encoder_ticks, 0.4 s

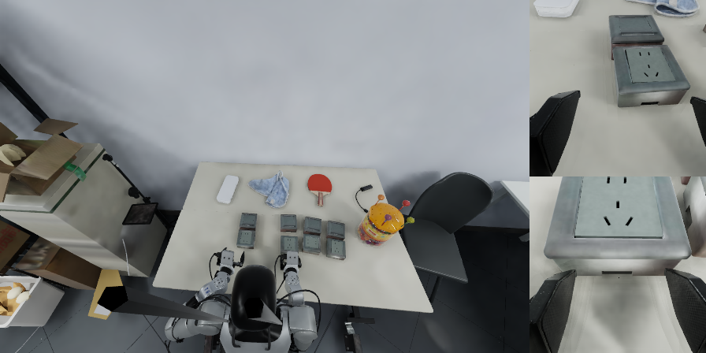R joints -1 -1 6 -36 8 55 -13, 286 -134 20, 85 -2 -52, -2 -100 0, 62. L joints 0 50 -19 -47 -49 25 37, 272 129 85, 92 -17 -35, -18 -98 0, 80. Camera -80 -26 1033, 65 3 -76, 5 -100 0
2034,2037,2112,1634,2135,2670,1906,62,2047,2616,1835,1519,1486,2336,2464,80

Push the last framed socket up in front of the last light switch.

1965,2029,2086,1673,2145,2695,1919,63,2047,2616,1835,1519,1486,2336,2464,80
